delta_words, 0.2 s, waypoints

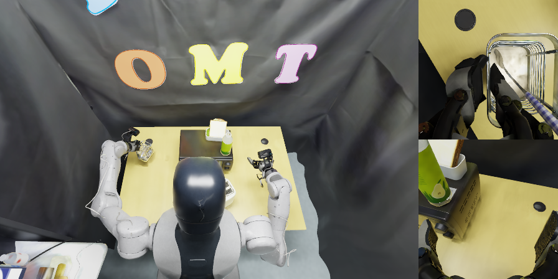R 308 1086 591, -29 27 92, 95 -1 30, 121. L -431 1230 724, 30 77 56, 89 0 -46, 3. Camera 1418, 2 84 54, 100 -3 0

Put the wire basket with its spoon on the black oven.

L right 31 up 38 near 14 tipaway 1 close 3
